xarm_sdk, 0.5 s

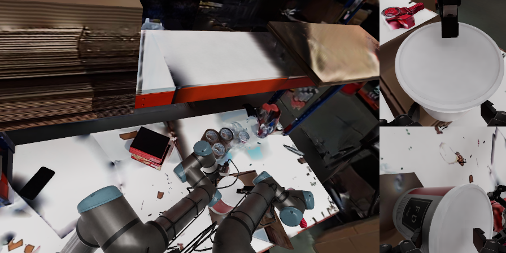R 176 -598 215, 45 46 -77, 55 54 64, 75. L 259 -518 182, -41 -41 -82, -71 71 0, 88. Camera 46 17 1204, 46 -40 -79, -36 -90 25
right.set_servo_cartesian([176.4, -597.9, 215.0, 140.1, -0.3, 134.9])
right.set_gripper_position(731)
left.set_servo_cartesian([259.1, -518.5, 182.1, -180.0, -35.2, -134.9])
left.set_gripper_position(850)

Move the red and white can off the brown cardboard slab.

right.set_servo_cartesian([180.2, -595.6, 221.1, 140.1, -0.1, 135.0])
left.set_servo_cartesian([259.1, -518.3, 186.8, -179.9, -35.3, -134.9])
